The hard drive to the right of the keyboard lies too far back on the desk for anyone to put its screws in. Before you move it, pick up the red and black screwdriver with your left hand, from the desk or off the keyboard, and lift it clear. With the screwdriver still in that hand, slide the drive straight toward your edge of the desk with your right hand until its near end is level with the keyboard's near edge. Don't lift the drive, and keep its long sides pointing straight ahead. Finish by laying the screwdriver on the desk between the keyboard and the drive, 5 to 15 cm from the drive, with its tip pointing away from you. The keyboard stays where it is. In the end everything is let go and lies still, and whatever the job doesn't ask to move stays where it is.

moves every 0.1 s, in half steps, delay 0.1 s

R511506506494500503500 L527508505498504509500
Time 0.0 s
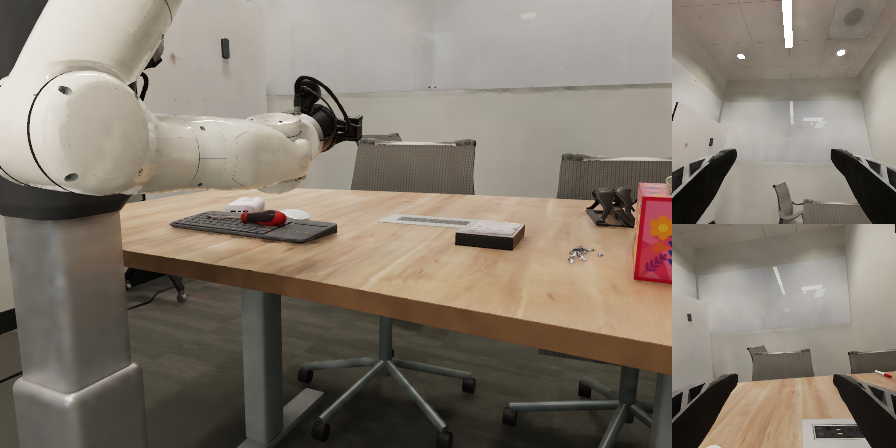C510 R500494491533478592594508468083e442500363 L403455527531447579593499463082e350501406

R523512512489500504500 L553516510495508517500
R533510512488500502500 L567520512492510522500
R535510514487502505500 L569522511492510522500
R533512514487502505500 L569522511494510522500
R533510514487500505500 L569526509492512522500
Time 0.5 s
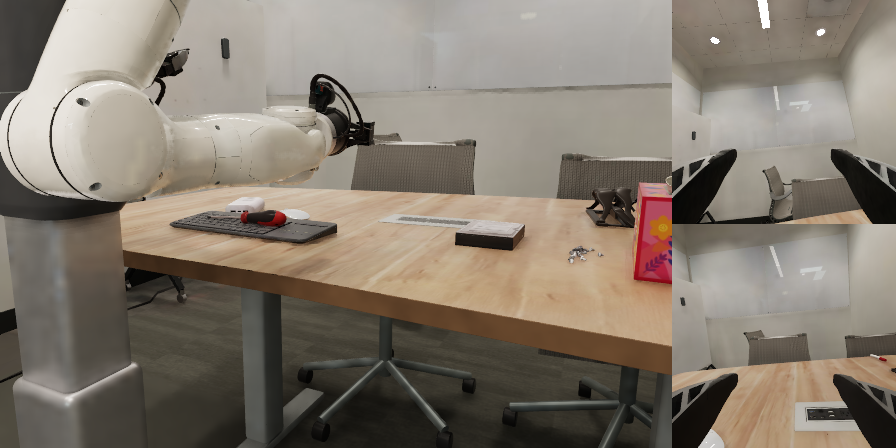C510 R507499494534491594594509467083e446502366 L419460530546459579588514455082e350504412

R535514512487500505500 L569530507492512524500
R533510512487500505500 L564528506494510522500
R533514512487500505500 L562530506492510522500
R535514512487502505500 L564534504490512524500
R530514509487502505500 L558530503494510522500
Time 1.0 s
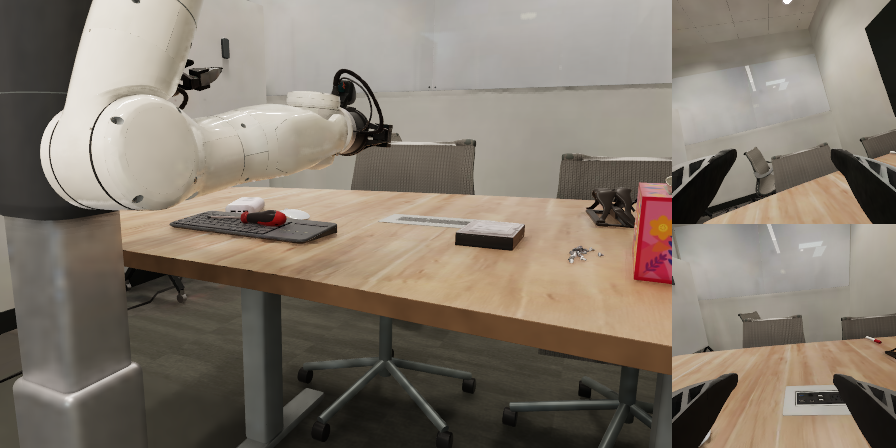C510 R515503497534506594593509465083e452505370 L435468531561476576579527445082e352507421

R532514508485500505500 L557534501494510523500
R536516509483500505500 L561540501491512526500
R532512508487502505500 L551532500492510522500
R530512509487502505500 L549534499494510522500
R536518507485500505500 L554544496493512526500
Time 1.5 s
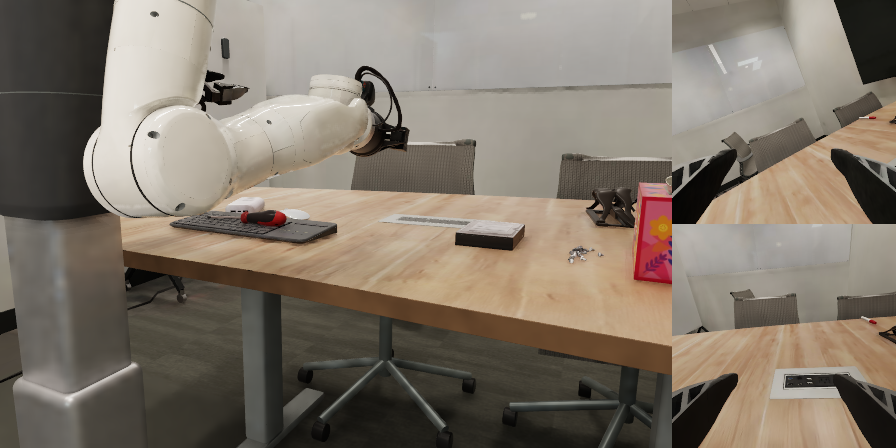C510 R522507499534519592593509464083e458508375 L448476531570493572568538437082e353509431

R531510504489500504500 L542536498494510520500
R531514504487502505500 L540536496492510522500
R534518506483502507500 L546550493489512529500
R529510505487500505500 L536532495494510520500
R531510502487500505500 L533536494494510522500
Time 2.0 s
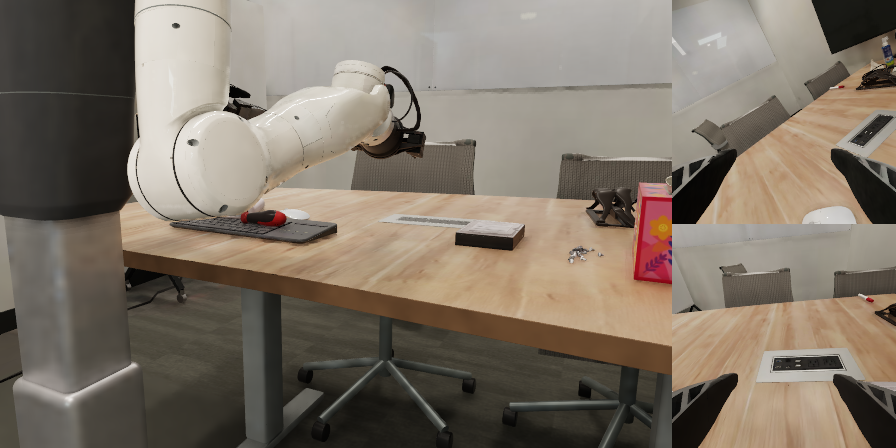C510 R529512500534533588592508462083e466509381 L459487530576514564553545428082e356509443

R537520501481502508500 L539552491491514530500
R543518502479502508500 L541556488490516534500
R543516502479500508500 L536556487488514535500
R543516500479500506500 L530552486488514535500
R543516500479502506500 L526552485490516534500
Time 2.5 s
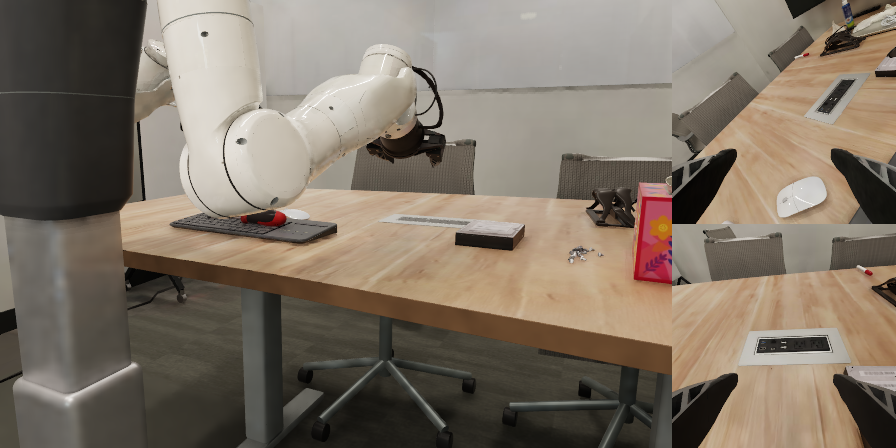C510 R539517500531553579591507460083e480507386 L469501526575544550527549417082e359506459

R540516498479502508500 L518550486490516534500
R538514499479500508500 L515550485490514534500e523478555
R541518490476500504500 L508544486490514532500e524476550
R537522491475500507500 L506544480488514533500
R537518489475500507500e595424496 L497540486490514534500
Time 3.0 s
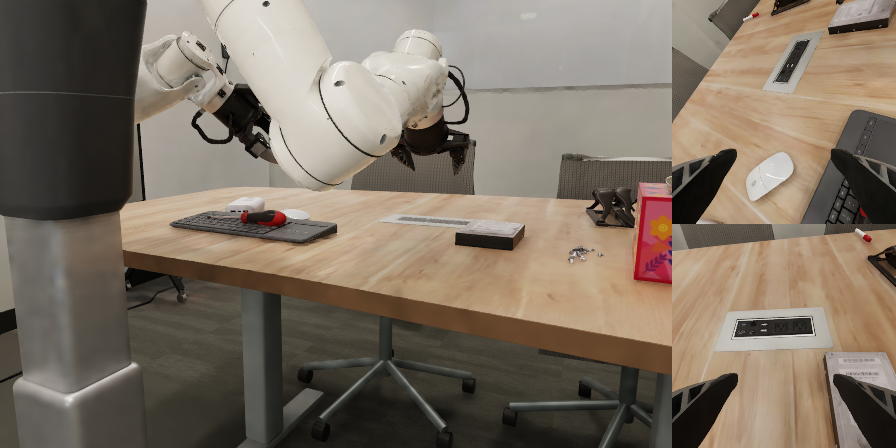C510 R548522499526569568590507457083e504495386 L473514521563569535500545411082e364499474

R541514488476500504500 L495536485490514534500
R541512488477502506500 L487532486490514534500
R538512487477502506500e564420516 L490528480488514533500
R542508484476502504500 L483522487490514534500
R540508484477500506500 L483520483488516533500
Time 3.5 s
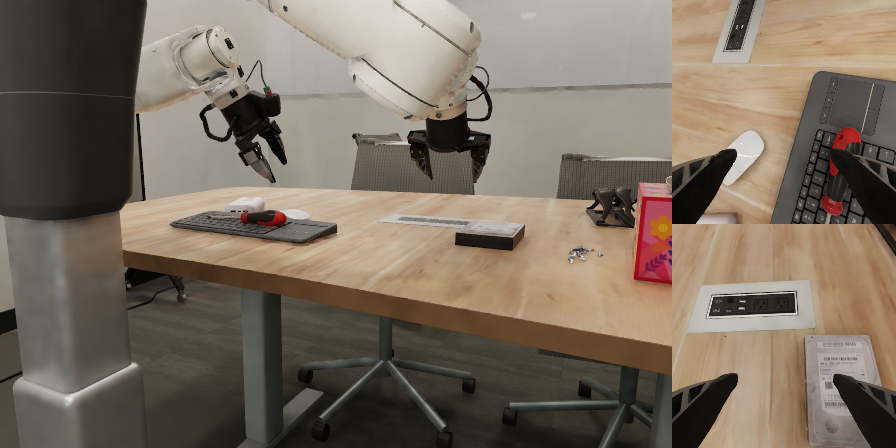C510 R557525495522583552589504455083e521476388 L470522516542589519475531408082e370490485

R538506485477500506500 L476514490490514532500
R541502482477502506500 L472512491490514534500
R526500489486502503500 L483504497494508522500
R529496490488502500500 L481498506497504519500
R520502490487500505500 L477502494494506523500
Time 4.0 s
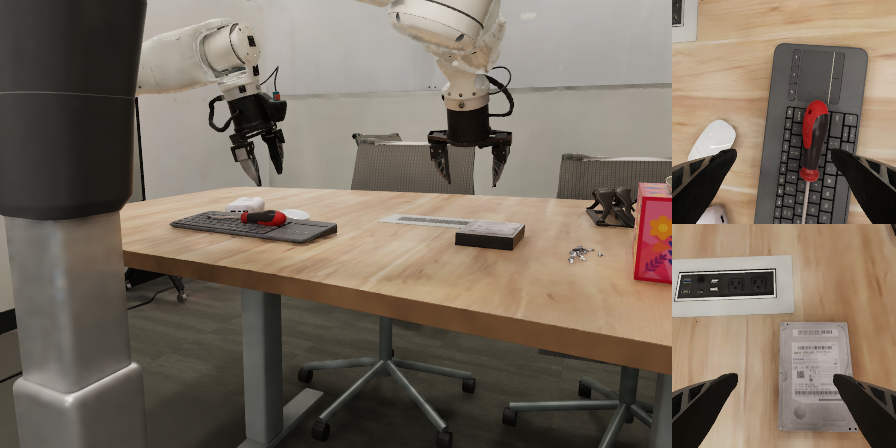C510 R563527492517591538589502455083e530460395 L465524512522597506458515410082e375476497

R528496488486502503500 L478496502496506523500
R521496492492502501500 L486498503501500514500
R515496493494500501500 L490496502500500510500
R513500491492500501500 L487498494496502513500
R517498491490502502500 L486494501499504515500
